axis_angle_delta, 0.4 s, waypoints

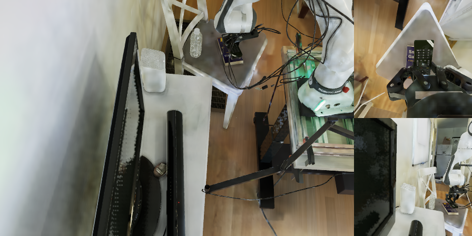R 291 -431 -27, -1 -2 -100, 94 35 -2, 54. Camera 520 712 1296, 3 -46 -89, -100 -7 1

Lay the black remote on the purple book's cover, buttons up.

position: -0.8 -4.0 -3.0; rotation: 0.21 -0.06 -0.98 6.6; gripper: 1.4
